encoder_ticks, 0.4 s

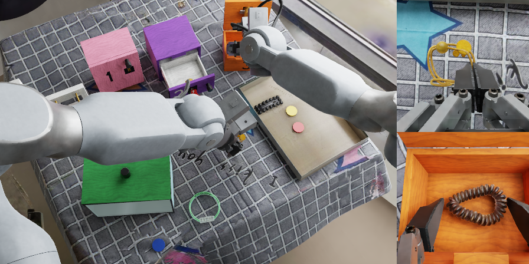R joints 4 70 -55 49 107 -26 40, 758 -180 30, 57 -8 -82, -14 -99 0, 69. L joints 146 78 -81 -91 -102 26 -7, 464 -92 60, 16 -38 -91, -92 -40 1, 4. Camera 109 68 987, 40 -7 -92, -17 -99 0
2092,2844,1426,2605,3263,1757,2502,69,3704,2937,1128,1014,886,2347,1969,4

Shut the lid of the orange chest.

2125,2797,1451,2705,3306,1727,2582,65,3655,2881,1144,1058,987,2309,2141,0
